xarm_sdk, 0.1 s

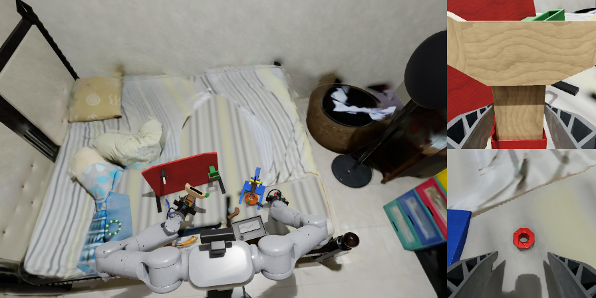R 428 -400 53, 62 -23 -75, -35 -94 0, 48. L 417 155 219, 83 -38 -42, -50 -83 -26, 44. Camera -106 -20 1524, 55 -4 -84, -10 -99 -2
right.set_servo_cartesian([428.1, -399.5, 52.6, -180.0, -41.0, -20.4])
right.set_gripper_position(493)
left.set_servo_cartesian([416.9, 154.8, 219.3, -148.3, -60.7, -59.7])
left.set_gripper_position(454)

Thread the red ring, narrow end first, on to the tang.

right.set_servo_cartesian([434.5, -401.9, 43.8, -179.9, -41.0, -20.4])
right.set_gripper_position(491)
left.set_servo_cartesian([416.6, 155.0, 219.5, -148.0, -60.8, -59.9])
left.set_gripper_position(0)
